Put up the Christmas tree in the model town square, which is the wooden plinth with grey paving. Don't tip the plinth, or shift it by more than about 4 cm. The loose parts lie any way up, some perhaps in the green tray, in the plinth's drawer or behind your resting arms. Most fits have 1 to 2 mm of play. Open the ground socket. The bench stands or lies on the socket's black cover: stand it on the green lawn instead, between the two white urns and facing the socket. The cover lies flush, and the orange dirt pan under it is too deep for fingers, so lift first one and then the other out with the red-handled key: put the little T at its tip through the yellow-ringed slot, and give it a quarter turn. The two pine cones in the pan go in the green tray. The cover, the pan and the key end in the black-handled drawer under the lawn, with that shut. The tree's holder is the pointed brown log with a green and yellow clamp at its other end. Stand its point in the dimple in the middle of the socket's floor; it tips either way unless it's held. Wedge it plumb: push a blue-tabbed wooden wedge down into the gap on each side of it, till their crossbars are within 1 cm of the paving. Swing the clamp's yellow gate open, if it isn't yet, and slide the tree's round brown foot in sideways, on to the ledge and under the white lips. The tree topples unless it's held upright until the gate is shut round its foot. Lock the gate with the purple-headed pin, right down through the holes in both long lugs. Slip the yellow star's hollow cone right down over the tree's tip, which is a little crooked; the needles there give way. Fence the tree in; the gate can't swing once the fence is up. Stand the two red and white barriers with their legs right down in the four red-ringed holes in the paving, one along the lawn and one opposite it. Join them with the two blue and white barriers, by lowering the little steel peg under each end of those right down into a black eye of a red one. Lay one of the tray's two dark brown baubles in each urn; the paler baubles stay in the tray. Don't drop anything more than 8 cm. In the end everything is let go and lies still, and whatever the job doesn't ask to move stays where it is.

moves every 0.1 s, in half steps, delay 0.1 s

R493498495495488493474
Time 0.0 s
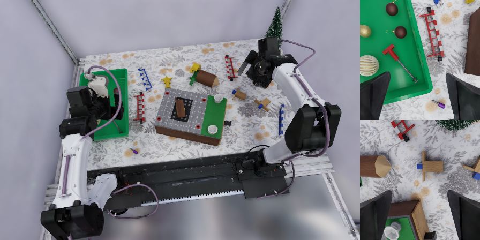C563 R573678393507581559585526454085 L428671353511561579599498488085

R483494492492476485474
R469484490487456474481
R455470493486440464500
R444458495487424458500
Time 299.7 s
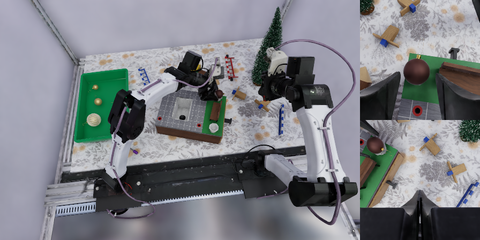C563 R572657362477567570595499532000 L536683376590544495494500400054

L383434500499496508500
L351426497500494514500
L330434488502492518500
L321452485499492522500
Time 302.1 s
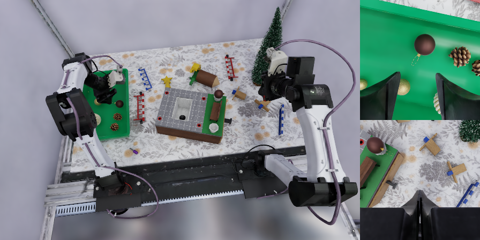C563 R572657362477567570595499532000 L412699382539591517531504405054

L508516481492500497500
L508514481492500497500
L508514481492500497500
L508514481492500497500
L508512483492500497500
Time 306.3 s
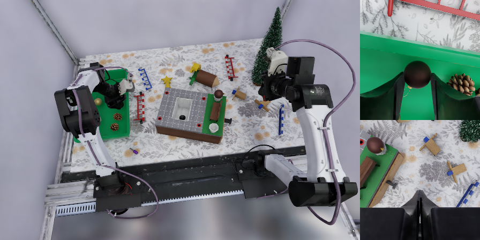C563 R572657362476567570595499532000 L419714382540591513530501405038

L503444488
L503418490
L527392479498494500490
L550372466496488500490
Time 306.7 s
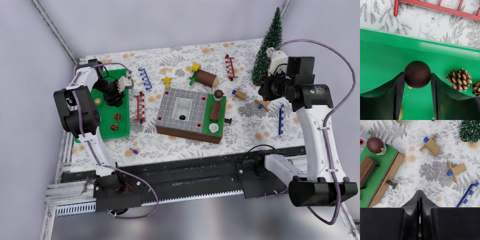C563 R572657362476567570595499532000 L419707383540591513531500405038

L586362450498482500490
L611356445500478502490
L622368438500472502490
L625384432496468502490
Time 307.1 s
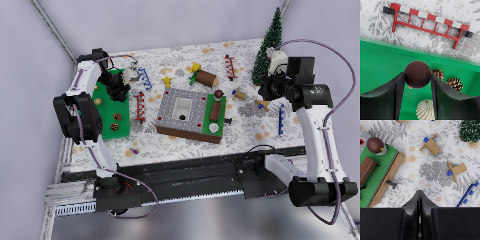C563 R572657362476567570595499532000 L435688378539591515536500407038

L626408436498464500490
L630426443500460500490
L636446442502458500490
L638464442504454498490
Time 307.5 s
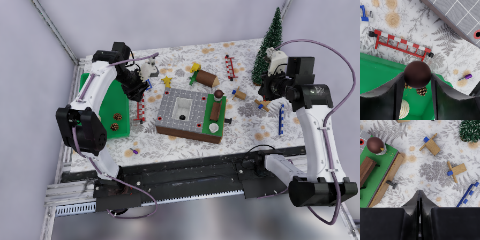C563 R572657362476567570595499532000 L457677368537591517546498411038

L637482446504448498490
L637490452504442496490
L638488458506442497490
L638488458509446495490
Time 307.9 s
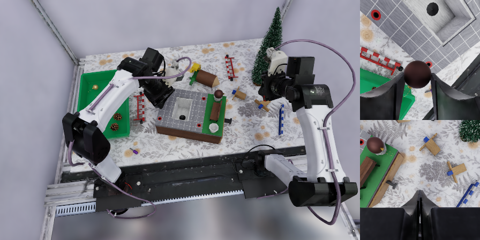C563 R572657362476567570595499532000 L481676357533592522560497420038

L633490451506448499490
L629494451504450502490
L630496455504452502490
L629496451504454504490
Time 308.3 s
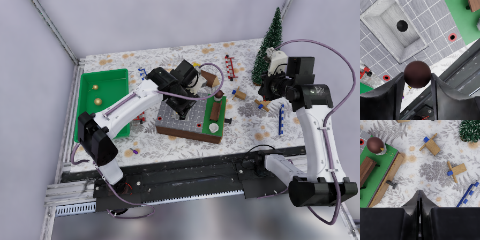C563 R572657362476567570595499532000 L504675347528592526572497431038

L618496458504460500490
L611492465506464499490
L585502478508470497490
L568508488508474497490
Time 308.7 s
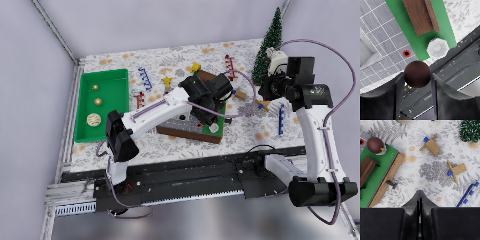C563 R572657362476567570595499532000 L526675338526592529580497440038

L540528503508482497490
L525540513509486495490
L508530515510492497490
L500522514508494499490
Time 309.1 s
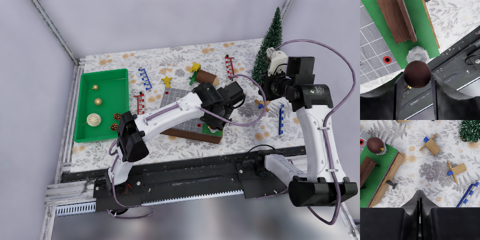C563 R572657362476567570595499532000 L530682336523593529583497445038

L500498514510496497490
L502490516511496495490
L502490514511498495490
L500490514510498497490
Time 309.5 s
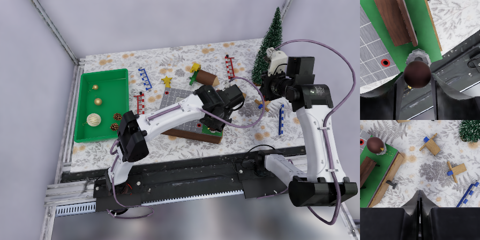C563 R572657362476567570595499532000 L530683336523593530583497445038

L500490514510498497490
L499492512510498497490
L499492512508498497490
L497490508506498497490
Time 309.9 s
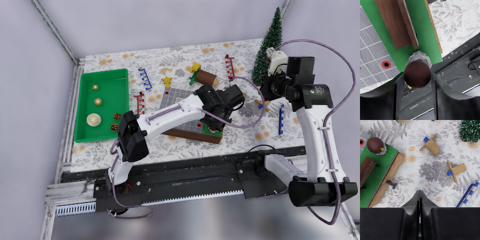C563 R572657362476567570595499532000 L530684338523592532584498445038

L495486505
L496486502
L496486500
L500490498
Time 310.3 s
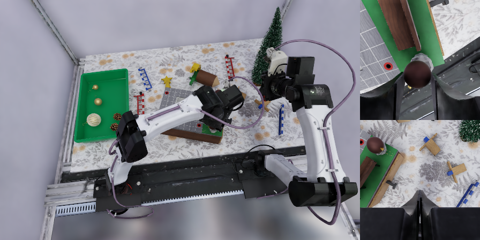C563 R572657362476567570595499532000 L530683338523591534584499446038

L500496498
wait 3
L506504499502502500490
L512508499504504498490
L506510499502504500490
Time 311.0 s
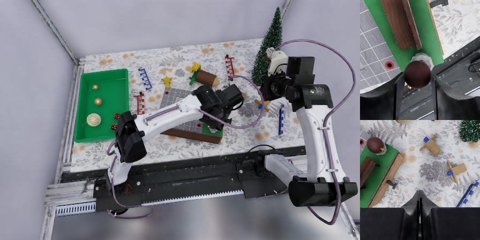C563 R572657362476567570595499532000 L530682338524591535584498446038

L500512498500502502490
L498506496
L500504498
L500504498
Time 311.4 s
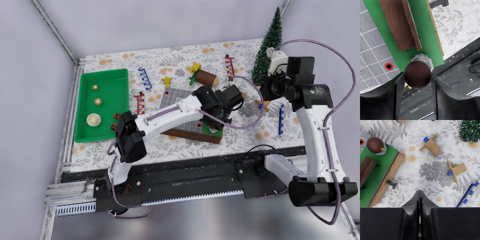C563 R572657362476567570595499532000 L530683338524591535584499446038

L500504498
L500504498
L500504498
L500504498
L500504498
L500504498
L500504498
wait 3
R508508515508518501500 L500504500500500502523
R519516528516536500500 L500502500500500500523
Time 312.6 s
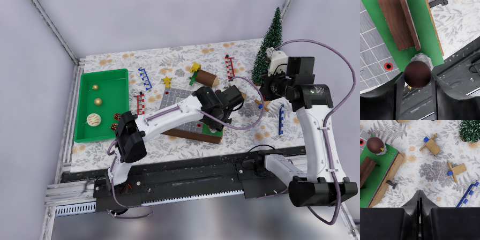C563 R572658362477567571595500532000 L530683338524591534584499445038

R532548538524566501536 L495490493500500502522
R541564545530588502536 L489476489498500504500
R547584548532602504530 L486450484
R552588552536612506500 L484422482500498500500
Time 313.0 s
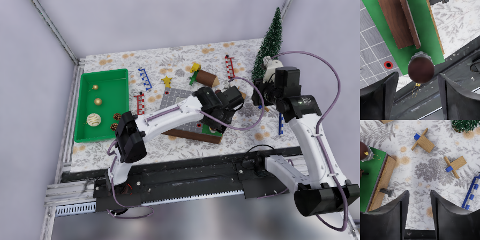C563 R573672363497565576600497506036 L529682337522592533583500445060

R552590551539616507500 L448418496507490495500
R551590544542616505500 L405432507513482493500
R550588536544612501500 L355450515515478496500
R549588530544606499500 L340448525521474490500
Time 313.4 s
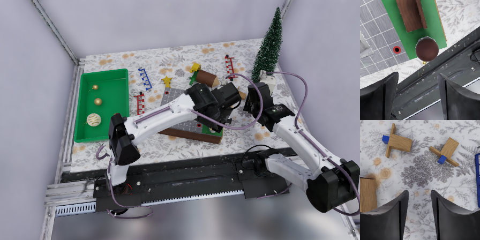C563 R577692367533560572592495461036 L518673334521591536584502446060

R546576524541590495500 L340452538524472485500
R540560523537576490500 L346462538526472487500
R543536529533554492500 L351472533523476489500
R548524536527538493500 L355476533523476491500
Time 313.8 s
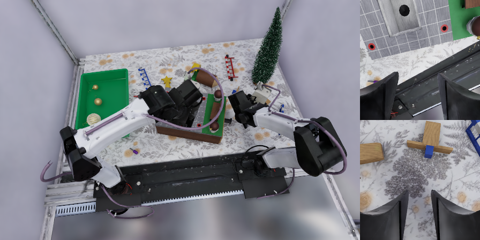C563 R581709368560555559573494432036 L491667337521585548591501459060

R543498529525524495500 L353478533523478493500
R539490515517518492500 L353476531523480493500
R528490501509510489500 L351476531521482494500
R523490497506508487500 L354476527521484494500
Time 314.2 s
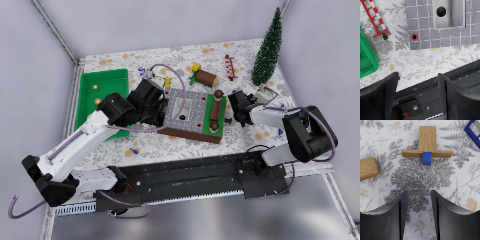C563 R583710372562552559568502427036 L465663340515578560596501473060

R525492495504508486500 L358478522519488494500
R525492495504508486500 L363480518519492494500
R525492493504508486500 L373480517519494494500
R525492493502508486500 L385478519519498494500
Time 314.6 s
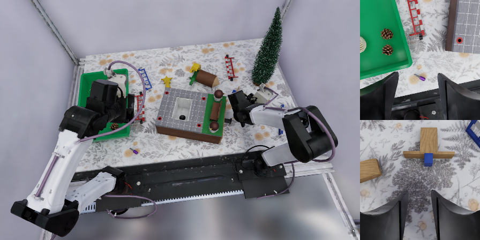C563 R584710372562551559568503427036 L438660341505572569600502491060

R523494493502508486500 L417484518515504494500
R517494496501506490500 L441488519513508493500
R510496497499504494500 L480492520509514495500
R506498497 L504494519507516495500
